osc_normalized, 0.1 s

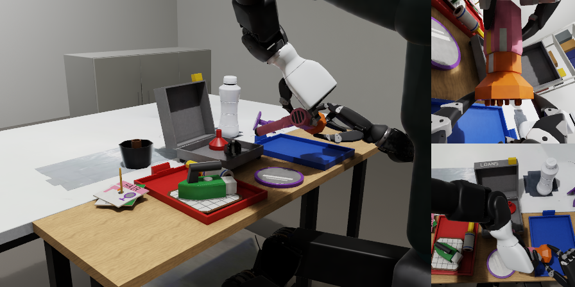R 342 -116 103, 66 73 -14, 45 -24 86, 54, tips 21 57 204, 18 131 202, 3 69 135, -20 76 137, -43 84 138. L 331 -46 130, 27 -41 -87, -96 -3 -29, 41, tips 6 82 186, 9 144 182, 20 97 133, 42 104 129, 65 111 125. Camera -164 746 349, 67 -68 -29, -72 -70 0

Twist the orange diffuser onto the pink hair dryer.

[0.001, -0.004, -0.003, -0.002, 0.066, 0.015, 0.83, 0.000, 0.000, 0.000, 0.000, 0.000, 0.000, 0.000, 0.000, 0.000, 0.000, 0.000, 0.000, 0.000, 0.000, 0.000, -0.001, 0.000, -0.003, 0.007, -0.050, -0.013, 1.00, 0.000, 0.000, 0.000, 0.000, 0.000, 0.000, 0.000, 0.000, 0.000, 0.000, 0.000, 0.000, 0.000, 0.000, 0.000]
